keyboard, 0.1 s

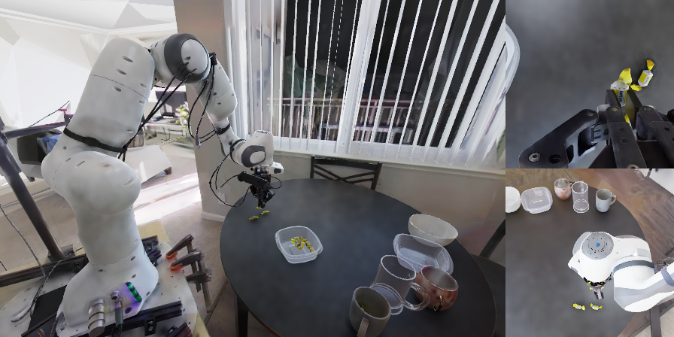R 37 543 799, -2 100 -2, -77 0 64, 13. Camera 663, 0 41 91, 100 1 0

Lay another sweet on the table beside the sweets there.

> a2 f12 w4 x13
